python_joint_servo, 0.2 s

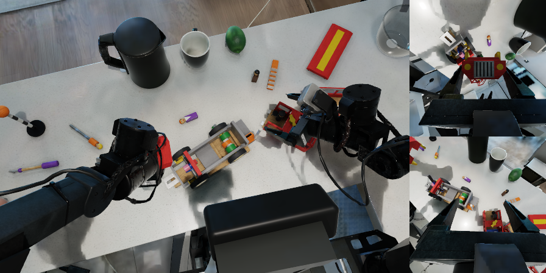R joints 18 93 -29 -42 19 -20, 353 -163 215, 59 57 -57, 70 -72 0, 94. L joints -38 94 -53 6 11 -116, 317 134 198, 39 -27 -88, 91 -3 41, 75. Camera 169 52 816, 26 -5 -96, -18 -98 0
right.servo_j([0.314, 1.618, -0.498, -0.741, 0.325, -0.348])
right.gripper.move(0.094)
left.servo_j([-0.661, 1.637, -0.917, 0.100, 0.189, -2.018])
left.gripper.move(0.075)

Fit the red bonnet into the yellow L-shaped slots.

left.servo_j([-0.634, 1.600, -0.796, -0.030, 0.087, -2.127])
left.gripper.move(0.035)
